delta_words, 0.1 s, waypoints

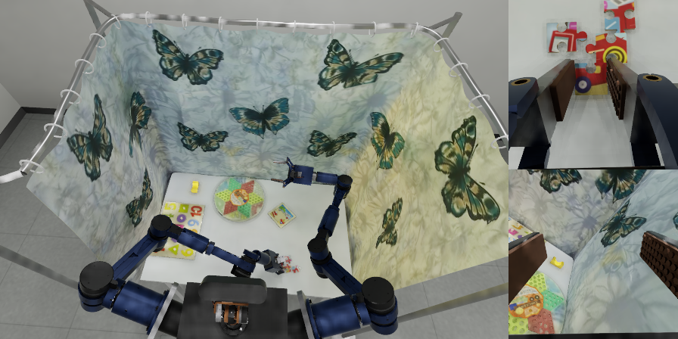R 102 1065 728, -99 1 17, 12 -66 74, 75. L 157 1369 389, 46 88 13, 25 1 -97, 27. Camera 1390, 1 82 57, 100 -2 0

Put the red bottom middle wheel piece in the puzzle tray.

R left 2 down 1 near 1 tipaway 0 open 1 L up 2 near 1 ccw 1 close 4
